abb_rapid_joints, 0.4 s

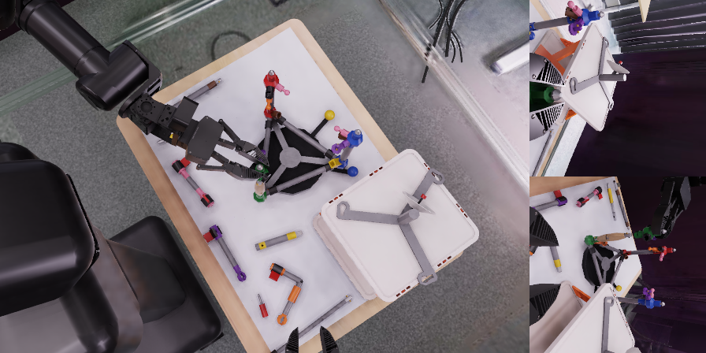R joints -51 -118 88 -128 -61 -21 37, 297 -303 272, 44 77 -46, 87 -49 0, 39. L joints -66 70 -92 -141 66 5 19, 380 3 286, 56 -79 -26, -82 -58 1, 17. Camera 270 -193 1102, 13 21 -97, 85 -53 0
T_ROB_R: MoveAbsJ [-50.8,-118.0,88.1,-127.5,-60.5,-21.2,37.3], vmax, fine, tool0;
T_ROB_R: g_MoveTo 39.4;
T_ROB_L: MoveAbsJ [-65.9,70.3,-91.7,-141.4,66.0,5.5,19.0], vmax, fine, tool0;
T_ROB_L: g_MoveTo 16.8;

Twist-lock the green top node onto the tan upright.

T_ROB_R: g_MoveTo 40.0;
T_ROB_L: MoveAbsJ [-64.7,69.7,-92.5,-141.4,64.1,4.8,20.5], vmax, fine, tool0;
T_ROB_L: g_MoveTo 0.0;
